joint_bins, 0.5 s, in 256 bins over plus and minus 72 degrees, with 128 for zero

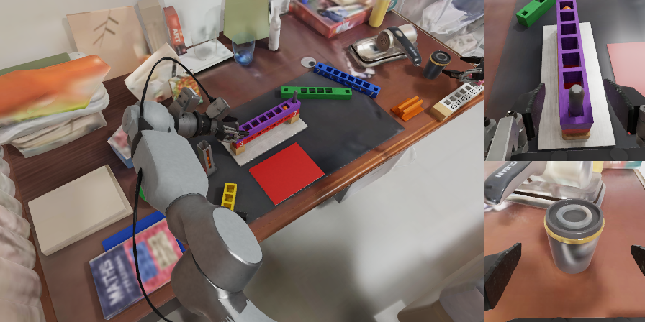R joints -148 -21 80 39 105 5 -44, 659 -680 77, 89 16 -42, 18 -98 1, 99. L joints 144 75 -67 -25 -103 -5 77, 718 79 110, 11 -76 -64, -99 -14 0, 55. Camera 231 308 814, 47 -22 -86, -44 -90 -1

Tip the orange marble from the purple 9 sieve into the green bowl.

128 128 128 128 128 128 128 254 131 131 128 130 128 128 125 141
